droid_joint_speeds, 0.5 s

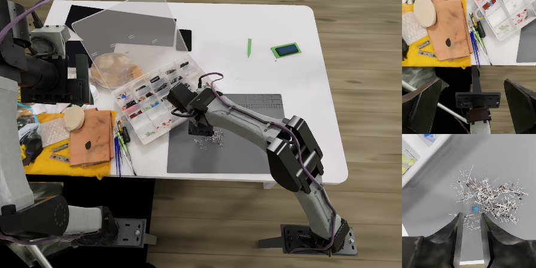R joints 51 133 110 -55 19 53, 325 44 39, 38 -5 -93, -9 -100 2, 23. L joints 11 85 109 -87 6 9, 271 349 314, 46 -1 -89, 1 -100 1, 87. Camera -38 33 814, 42 2 -91, 4 -100 0

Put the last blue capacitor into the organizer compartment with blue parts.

[0.00, 0.00, -0.01, 0.00, 0.00, 0.00, 0.74, 0.00, 0.00, 0.00, 0.00, 0.00, 0.00, 0.00]
